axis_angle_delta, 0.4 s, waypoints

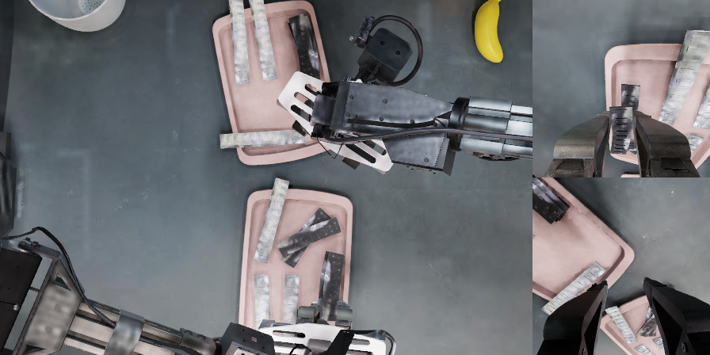R 82 -67 70, 0 0 -100, -55 -83 0, 34. L -142 -73 40, 26 -19 -95, 3 98 -19, 19. Camera -8 -11 854, 5 3 -100, 2 -100 -3

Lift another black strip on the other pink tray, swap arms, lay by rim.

right position: 0.1 -0.2 -0.1; rotation: -0.66 0.50 -0.56 0.5; gripper: 3.4
left position: -0.2 0.3 -1.5; rotation: 0.95 -0.30 -0.07 1.1; gripper: 1.4
